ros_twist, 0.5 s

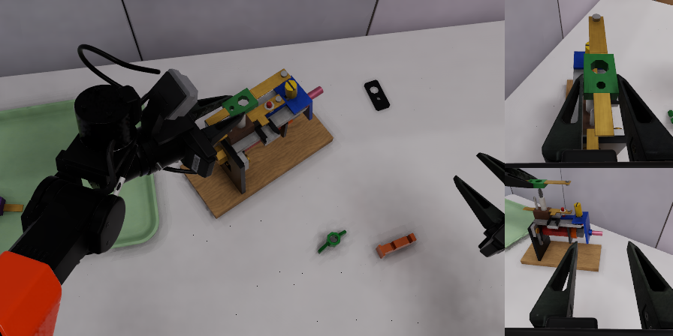R 278 -244 254, 82 57 0, 57 -82 0, 40. L 415 30 220, 44 -86 -25, -89 -46 1, 26. Camera 71 47 912, 36 -5 -93, -14 -99 0

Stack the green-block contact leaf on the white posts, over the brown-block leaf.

right_twist: {linear: {x: 0.000, y: 0.000, z: 0.000}, angular: {x: 0.00, y: 0.00, z: 0.00}}
right_gripper: {position: 0.040}
left_twist: {linear: {x: 0.000, y: 0.002, z: -0.004}, angular: {x: 0.03, y: -0.01, z: -0.01}}
left_gripper: {position: 0.000}
